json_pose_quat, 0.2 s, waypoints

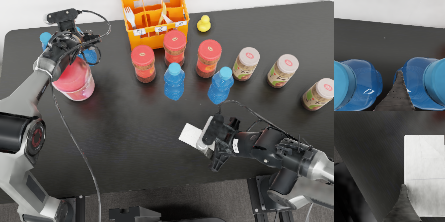R 131 -124 109, 29 44 -85, 84 -55 0, 49. L 487 217 117, 61 5 -79, 10 -99 1, 53. Camera -46 -5 895, 34 -2 -94, -11 -99 -1
{"right": {"position": [0.131, -0.124, 0.109], "rotation": [0.130, -0.847, -0.456, -0.240], "gripper": 0.049}, "left": {"position": [0.487, 0.217, 0.117], "rotation": [0.012, -0.945, -0.049, -0.322], "gripper": 0.053}}

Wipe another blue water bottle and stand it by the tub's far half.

{"right": {"rotation": [0.131, -0.846, -0.458, -0.240], "gripper": 0.034}, "left": {"position": [0.485, 0.217, 0.117], "rotation": [0.011, -0.946, -0.047, -0.320], "gripper": 0.063}}
